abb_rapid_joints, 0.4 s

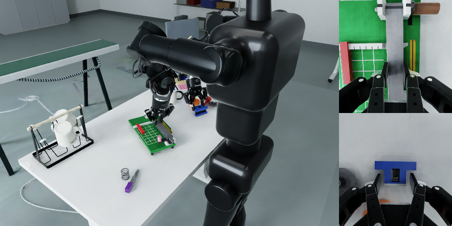R joints 80 -8 -60 41 27 58 -32, 310 -237 27, -36 14 -92, 38 92 -1, 58. L joints -92 -2 35 -74 28 -16 30, 372 25 56, 26 -13 -96, -46 -89 0, 27. Camera -257 801 704, 50 -69 -52, -81 -59 0
T_ROB_R: MoveAbsJ [80.4,-7.6,-60.4,40.7,27.4,57.8,-32.4], vmax, fine, tool0;
T_ROB_R: g_MoveTo 57.6;
T_ROB_L: MoveAbsJ [-92.2,-2.0,35.2,-74.3,28.1,-15.7,29.5], vmax, fine, tool0;
T_ROB_L: g_MoveTo 26.8;

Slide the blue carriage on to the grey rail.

T_ROB_R: MoveAbsJ [78.3,-6.6,-60.2,38.3,27.0,58.1,-31.8], vmax, fine, tool0;
T_ROB_R: g_MoveTo 58.0;
T_ROB_L: g_MoveTo 26.7;
